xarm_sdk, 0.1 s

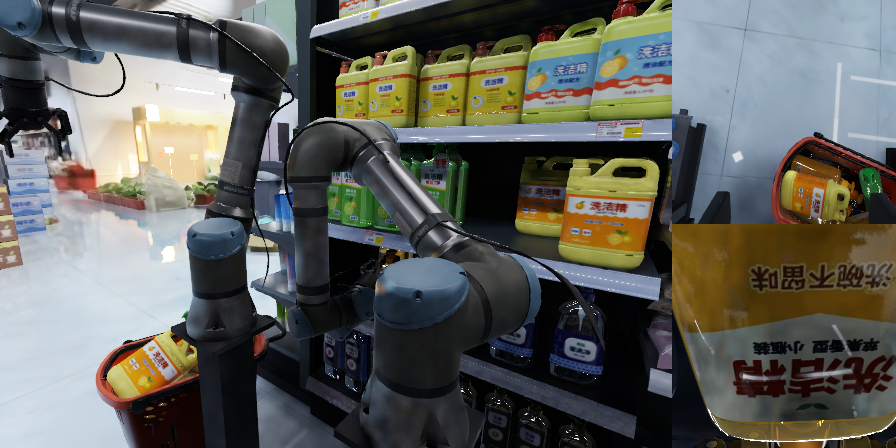R 532 93 199, 93 -3 38, 3 100 -1, 36. L -184 667 530, 7 36 -93, 99 10 12, 88. Camera -396 -396 538, 77 60 -21, 61 -79 0
right.set_servo_cartesian([532.3, 92.7, 198.9, -0.9, 67.9, -2.6])
right.set_gripper_position(352)
left.set_servo_cartesian([-184.1, 667.2, 530.4, 172.9, -20.2, 98.2])
left.set_gripper_position(850)

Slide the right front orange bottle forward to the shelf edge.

right.set_servo_cartesian([528.6, 93.6, 197.6, -1.0, 68.0, -1.7])
right.set_gripper_position(0)
left.set_servo_cartesian([-184.0, 667.1, 530.2, 172.8, -20.2, 98.2])
